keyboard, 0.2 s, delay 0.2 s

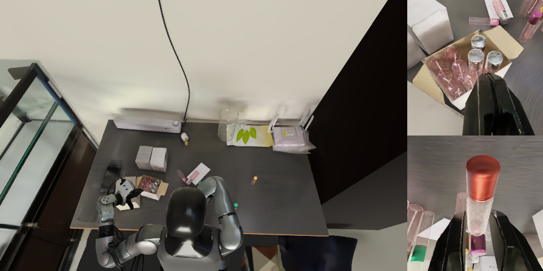R -82 1039 316, -1 91 42, -100 1 -4, 19. L -277 970 348, 66 55 52, 62 0 -78, 0. Camera 1103, 1 83 56, 100 -1 0

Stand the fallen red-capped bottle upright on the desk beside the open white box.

R> a2 f2 s3 k1 j1 x13
